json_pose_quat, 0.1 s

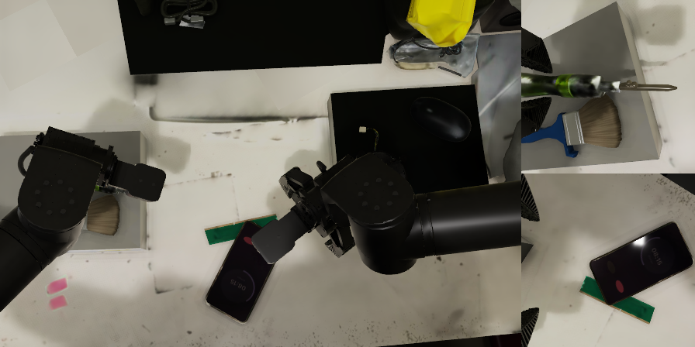R 313 -64 91, -3 8 -100, 90 43 1, 94. L 461 309 117, 13 27 -96, -90 44 1, 31. Camera 214 40 1117, 19 -4 -98, -20 -98 0
{"right": {"position": [0.313, -0.064, 0.091], "rotation": [0.034, -0.532, -0.846, -0.026], "gripper": 0.094}, "left": {"position": [0.461, 0.309, 0.117], "rotation": [0.125, -0.522, 0.840, 0.082], "gripper": 0.031}}

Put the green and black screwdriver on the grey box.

{"right": {"position": [0.304, -0.036, 0.087], "rotation": [0.023, -0.485, -0.874, -0.021], "gripper": 0.095}, "left": {"position": [0.472, 0.334, 0.113], "rotation": [0.122, -0.564, 0.812, 0.087], "gripper": 0.000}}
